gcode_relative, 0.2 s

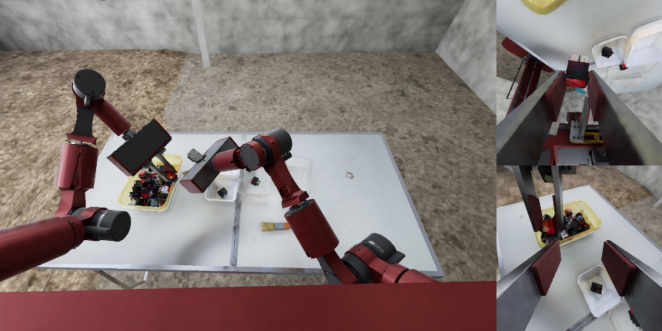R 527 168 201, 43 61 -67, 84 -54 4, 46. L 520 242 186, -32 -55 -77, 87 -49 -1, 24. Base. Head 0 50. Camera 95 -3 748, 62 1 -78, -2 -100 -2

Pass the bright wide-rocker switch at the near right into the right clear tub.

T1 G91 G1 X-26.7 Y27.6 Z-12.5 A2.3 B1.0 C2.5 S46.4
T2 G91 G1 X0.0 Y0.0 Z0.0 A0.0 B0.0 C0.0 S12.7
